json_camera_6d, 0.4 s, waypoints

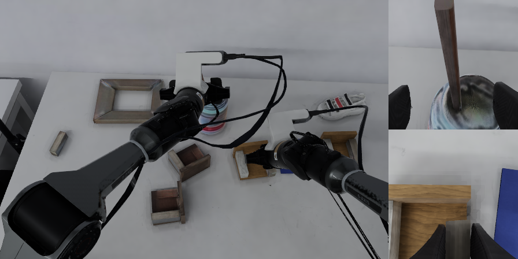R 176 61 814, -8 7 99, 99 -12 8, 16. L 13 -97 778, 17 -36 92, 98 -1 -18, 60. Camera 762, 0 -56 -83
{"right": {"position": [0.176, 0.061, 0.814], "rotation": [-0.122, -0.991, 0.059, 0.990, -0.117, 0.083], "gripper": 0.016}, "left": {"position": [0.013, -0.097, 0.778], "rotation": [-0.074, -0.932, -0.354, 0.983, -0.009, -0.183], "gripper": 0.060}}

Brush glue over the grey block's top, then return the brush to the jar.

{"right": {"position": [0.175, 0.061, 0.814], "rotation": [-0.123, -0.991, 0.059, 0.990, -0.118, 0.083], "gripper": 0.000}, "left": {"position": [0.010, -0.088, 0.748], "rotation": [-0.073, -0.931, -0.357, 0.984, -0.008, -0.180], "gripper": 0.060}}
